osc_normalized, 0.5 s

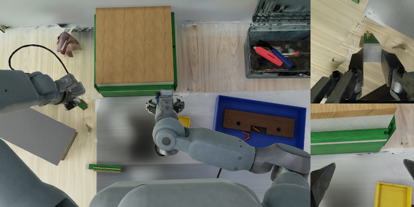R 360 -12 163, 51 0 -86, 0 -100 0, 94. L 370 330 139, 6 -12 -99, -88 -47 0, 21. Camera 133 31 1330, 18 -1 -98, -3 -100 0

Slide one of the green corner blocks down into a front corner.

[0.000, 0.000, 0.000, 0.000, 0.000, 0.000, -0.84, 0.003, -0.001, 0.026, 0.001, -0.001, 0.004, 1.00]
